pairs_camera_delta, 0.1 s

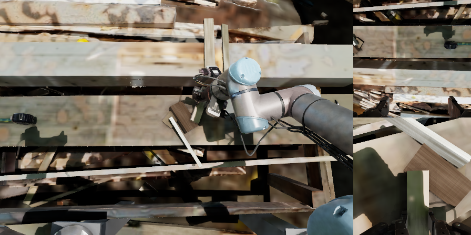R 97 -53 864, -28 22 94, -90 -41 -17, 34. L -392 -30 396, 3 -27 96, -100 0 3, 88. Camera 1548, -1 -23 -97

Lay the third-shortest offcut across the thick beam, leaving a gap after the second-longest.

R: position x=+19 y=-30 z=-52 rotation rx=+0.7 ry=+2.4 rz=-6.7 grip=-34
